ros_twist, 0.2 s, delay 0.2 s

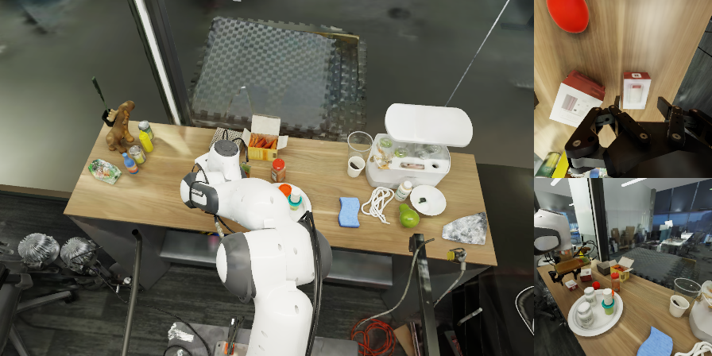R 583 279 45, -1 25 -97, -100 -3 1, 65. Camera 5 -3 1198, 52 7 -85, 14 -99 0

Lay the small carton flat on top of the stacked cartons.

twist: {linear: {x: 0.002, y: 0.000, z: -0.018}, angular: {x: 0.00, y: 0.00, z: 0.00}}
gripper: {position: 0.066}
